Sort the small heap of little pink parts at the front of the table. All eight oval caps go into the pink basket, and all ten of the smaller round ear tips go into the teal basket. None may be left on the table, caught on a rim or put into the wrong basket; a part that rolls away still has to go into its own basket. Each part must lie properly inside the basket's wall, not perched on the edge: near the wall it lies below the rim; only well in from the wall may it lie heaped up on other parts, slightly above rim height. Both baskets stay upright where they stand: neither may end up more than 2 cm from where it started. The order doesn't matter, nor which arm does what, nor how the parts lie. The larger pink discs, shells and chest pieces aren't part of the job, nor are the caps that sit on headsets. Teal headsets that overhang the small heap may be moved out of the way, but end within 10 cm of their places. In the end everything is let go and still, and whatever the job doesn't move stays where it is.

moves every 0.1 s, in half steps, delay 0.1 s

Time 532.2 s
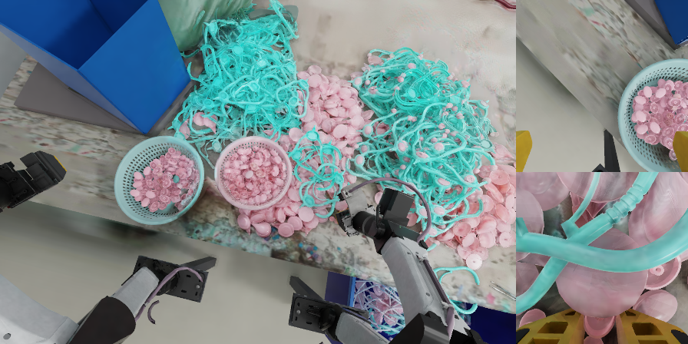C574 R562685269483592536592502539018 L389611273474588540583499556094

R512470500506504497490
R512450486509506496490
R510432478510508494490
R506398485509504496490
R503374495506502497490
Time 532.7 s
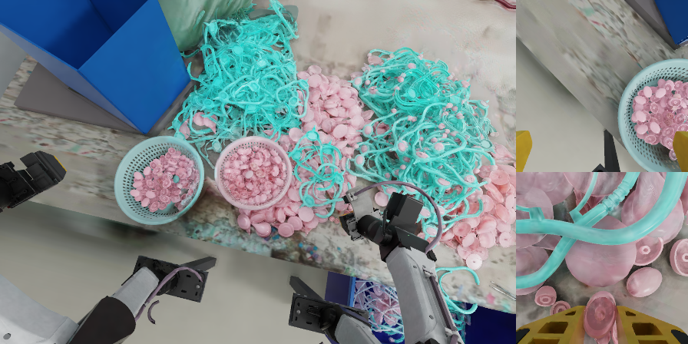C574 R563679265484591537593501537018 L389611273474588540583499556094

R508400514510502494490
R512438520513500493490
R504480505
R500490500
R501490503
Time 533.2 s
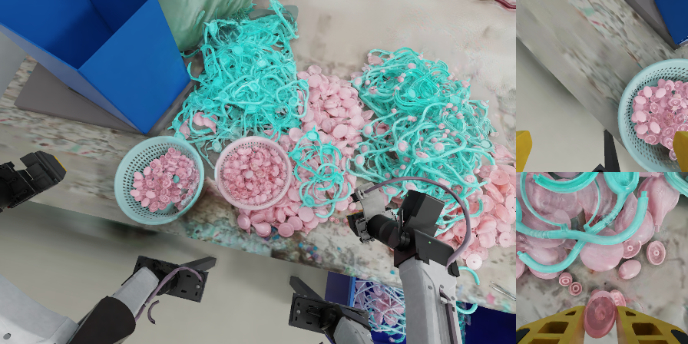C574 R564666266485591539593499536018 L389611273474588540583499556094

R501490503
R503490504
R501492503
R502494501
R500496500
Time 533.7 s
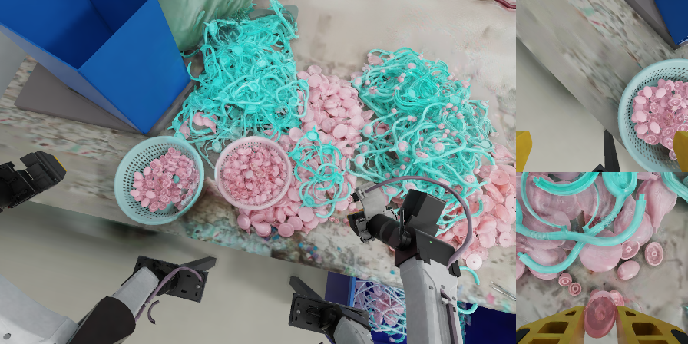C574 R564665266486591540593499536018 L389611273474588540583499556094

R500496500
hold
hold
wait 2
R469474515497492496490
R435448531497482494490
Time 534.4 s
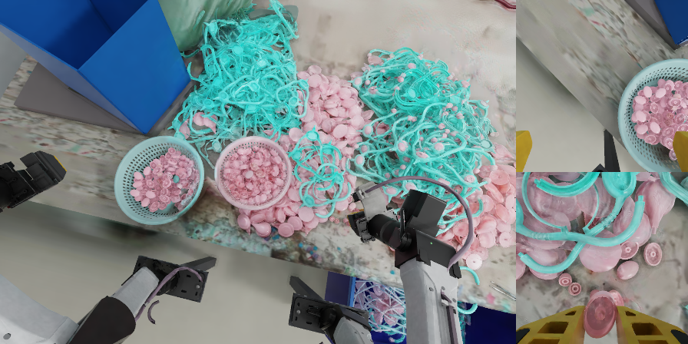C574 R563664266486591539593499537018 L389611273474588540583499556094

R422446544499480490490
R424464543499484490490
R431486535493488492490
R432502533489490492490
R433512536489490492490
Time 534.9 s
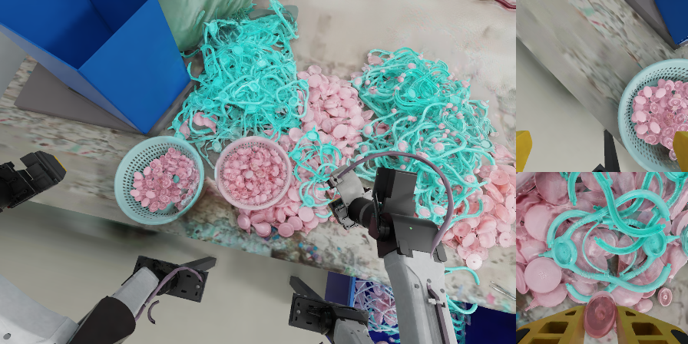C574 R545653275484591537584493554018 L389611273474588540583499556094

R431514535490490490490
R431516535490490490490
R430516537490490490490
R430516537490490490490
R430518537492490489490
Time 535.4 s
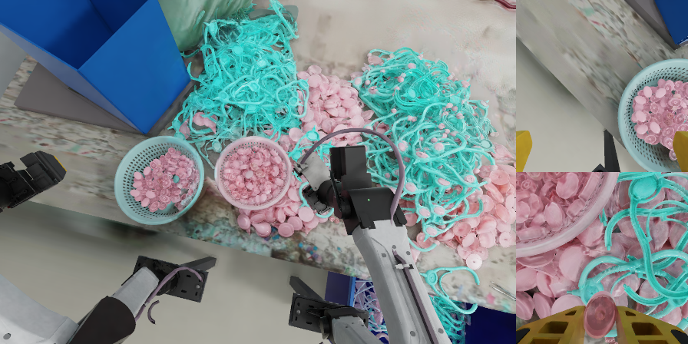C574 R531653282484593532577491563018 L389611273474588540583499556094

R427518538492488489490
R429518539492488489490
R429520539492488489490
R427520538492486489490
R427522538492486486490
